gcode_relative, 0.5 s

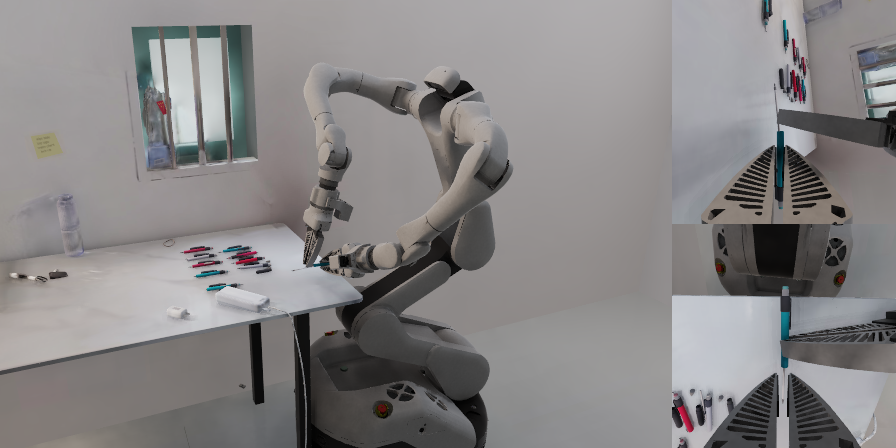R 459 36 59, 27 0 -96, -8 100 -2, 12. L 409 45 46, 32 -86 -39, -3 -42 91, 9. Camera 975 1682 810, -32 -88 -34, -94 35 0

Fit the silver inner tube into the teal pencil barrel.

T1 G91 G1 X18.8 Y2.3 Z1.1 A0.5 B4.5 C-0.1 S14.0
T2 G91 G1 X0.0 Y0.0 Z0.0 A0.0 B0.0 C0.0 S0.0
